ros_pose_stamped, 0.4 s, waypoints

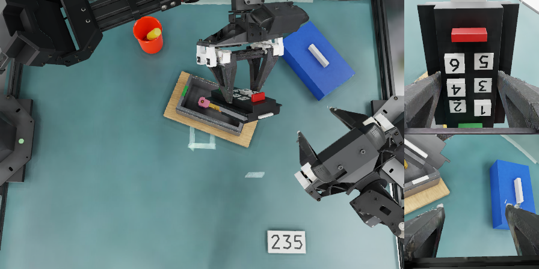R -13 -193 209, 77 31 -55, 55 -75 36, 55. L 54 -73 171, -84 -6 -54, -32 86 40, 48. Camera -149 -7 769, 21 1 -98, 0 -100 -1
right_pose: {position: {x: -0.0133, y: -0.1931, z: 0.2086}, orientation: {x: 0.808, y: 0.352, z: 0.472, w: 0.017}}
right_gripper: {position: 0.0554}
left_pose: {position: {x: 0.0541, y: -0.0734, z: 0.1708}, orientation: {x: 0.245, y: -0.842, z: -0.099, w: 0.470}}
left_gripper: {position: 0.0478}

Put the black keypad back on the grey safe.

right_pose: {position: {x: 0.0005, y: -0.2320, z: 0.2009}, orientation: {x: 0.830, y: 0.442, z: 0.341, w: 0.006}}
right_gripper: {position: 0.0507}
left_pose: {position: {x: 0.0582, y: -0.0602, z: 0.1771}, orientation: {x: 0.323, y: -0.877, z: -0.121, w: 0.333}}
left_gripper: {position: 0.0036}
